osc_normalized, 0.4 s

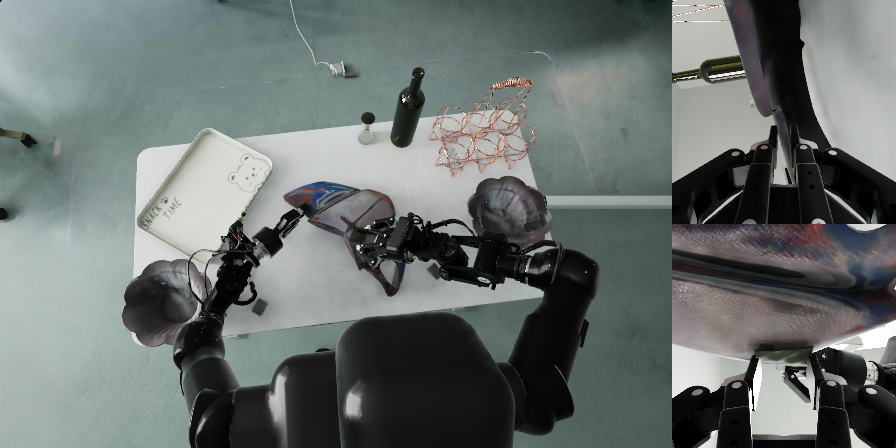R 374 -21 116, 39 72 -57, -87 49 2, 38. L 477 119 75, 67 -72 -19, -3 23 -97, 14. Camera 74 49 1166, 31 -1 -95, -8 -100 -1

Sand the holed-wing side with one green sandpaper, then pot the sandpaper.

[-0.041, 0.042, -0.014, -0.145, -0.087, 0.040, 1.00, 0.000, 0.000, 0.000, 0.000, 0.000, 0.000, 1.00]
